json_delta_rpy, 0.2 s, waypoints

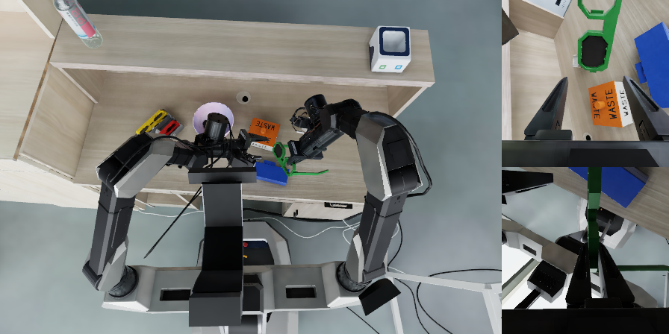R 296 -170 201, -18 46 -87, 10 -87 -49, 9. L 347 -79 183, 15 -86 -48, -57 32 -75, 62. Camera 30 -49 1002, 30 0 -95, -2 -100 -1

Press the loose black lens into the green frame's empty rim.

{"right": {"position": {"x": -0.2, "y": 0.1, "z": -0.1}, "rotation": {"roll": 0.3, "pitch": 0.3, "yaw": 0.3}, "grip": 0.00}, "left": {"position": {"x": -5.2, "y": -8.5, "z": 5.6}, "rotation": {"roll": 0.4, "pitch": -2.2, "yaw": -3.7}}}
